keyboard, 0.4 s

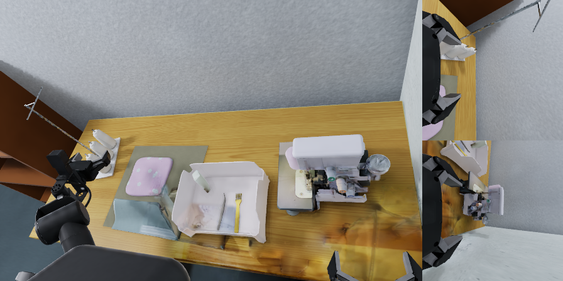R 51 645 143, 11 25 96, 99 -1 -11, 107. L -719 640 548, 2 29 96, 99 16 -7, 107. Camera 823, -32 76 56, 92 39 0

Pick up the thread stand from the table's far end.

L> a88 r11 w32 i10 q20 l4
